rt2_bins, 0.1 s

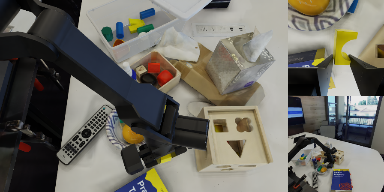R 459 -178 60, 19 -18 -96, 94 31 12, 29. Camera 395 -276 614, 3 45 -89, 100 -7 0

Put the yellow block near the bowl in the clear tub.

0 128 128 130 127 132 134 186
